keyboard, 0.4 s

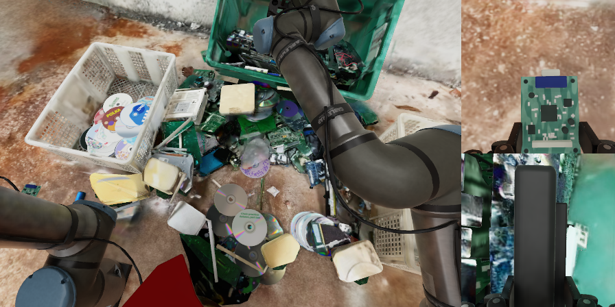R 203 535 730, -1 89 46, 26 -45 86, 48. L -699 713 166, 3 96 27, 99 0 -12, 57. Camera 773, 0 90 43, 100 0 0

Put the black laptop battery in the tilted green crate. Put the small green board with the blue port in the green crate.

R> a1 r3 z12 L> x40
